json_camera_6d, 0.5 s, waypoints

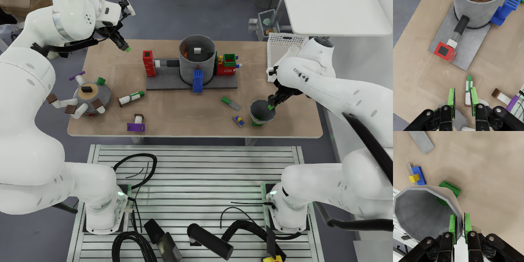R 337 -109 1055, -23 52 82, 85 -30 42, 10. L -277 -332 931, 27 19 94, 55 77 -32, 22. Camera 1009, 2 -42 -91
{"right": {"position": [0.337, -0.109, 1.055], "rotation": [-0.469, -0.800, 0.374, 0.854, -0.302, 0.424], "gripper": 0.010}, "left": {"position": [-0.277, -0.332, 0.931], "rotation": [0.790, -0.604, -0.102, 0.550, 0.773, -0.318], "gripper": 0.022}}

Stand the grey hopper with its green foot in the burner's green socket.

{"right": {"position": [0.336, -0.116, 1.046], "rotation": [-0.469, -0.800, 0.373, 0.854, -0.303, 0.424], "gripper": 0.000}, "left": {"position": [-0.277, -0.332, 0.931], "rotation": [0.790, -0.605, -0.102, 0.550, 0.772, -0.317], "gripper": 0.021}}
